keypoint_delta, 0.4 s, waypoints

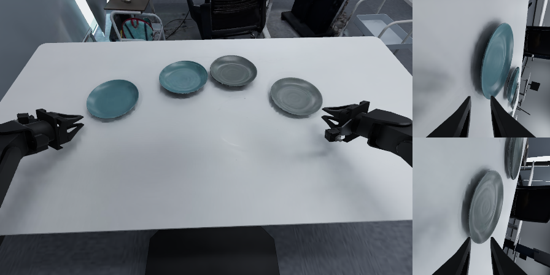R 369 450 347, -38 53 76, -22 -85 48, 24. L -396 466 330, 34 57 75, 25 -82 52, 24. Base. Camera 518, 0 86 50, 100 0 0

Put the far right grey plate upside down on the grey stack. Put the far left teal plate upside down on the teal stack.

R510509500505506497503498503 L502500502501496502499504498
